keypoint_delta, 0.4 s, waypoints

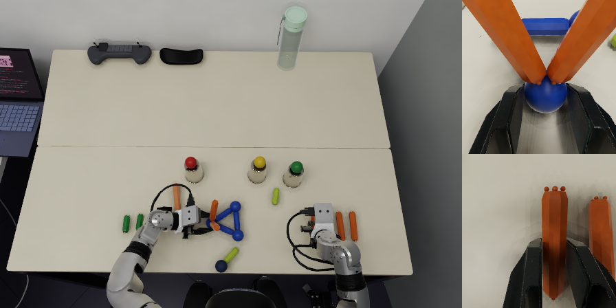R 229 998 241, -1 81 58, 100 1 1, 17. L -69 1000 242, 87 49 8, 8 1 -100, 34. Camera 1020, -1 91 42, 100 1 0

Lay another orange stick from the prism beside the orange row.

R503510498491502498511502498 L502500499497499534503501466
